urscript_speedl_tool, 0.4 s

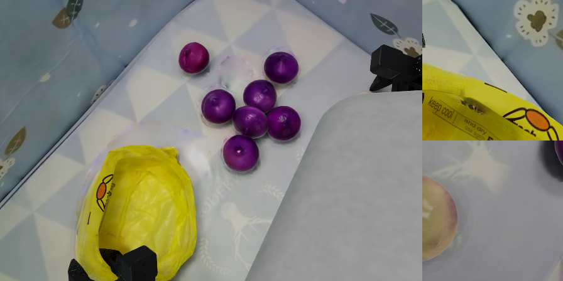R 361 844 320, -27 96 6, 23 0 97, 92. L -243 792 -8, -67 55 49, 74 56 38, 44. Camera 871, 0 96 28, 100 0 0

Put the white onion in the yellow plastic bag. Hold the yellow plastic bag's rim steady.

speedl(in_tool([0.001, 0.000, 0.005, 0.00, 0.00, 0.00]), a=5) # right
rq_move(0) # right
speedl(in_tool([-0.001, -0.002, 0.004, 0.00, -0.01, 0.00]), a=5) # left
rq_move(136) # left
